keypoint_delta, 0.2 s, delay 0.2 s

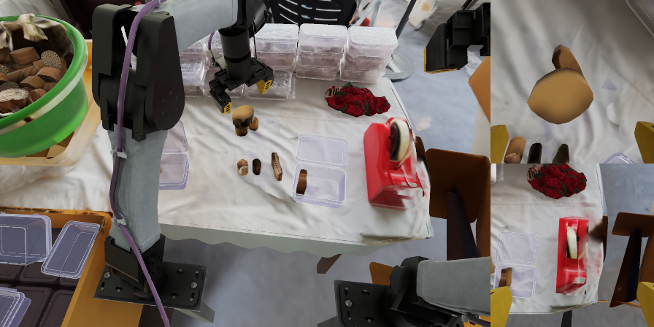R 317 244 334, 5 88 48, 99 1 -11, 93. L -25 441 509, 6 99 9, 83 -10 54, 91. Camera 548, -4 82 58, 100 5 0

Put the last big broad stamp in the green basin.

R500500500 L499502499500502500492498495
